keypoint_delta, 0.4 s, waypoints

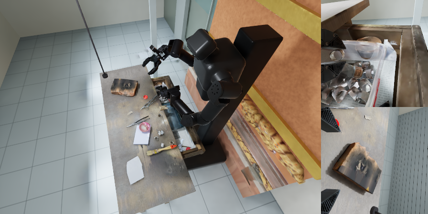R -135 913 1007, -72 57 -39, -47 0 88, 103. L -28 1132 997, -42 62 67, 24 78 -58, 24. Camera 1074, 0 82 58, 100 0 0

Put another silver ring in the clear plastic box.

L491510506497484512507516488
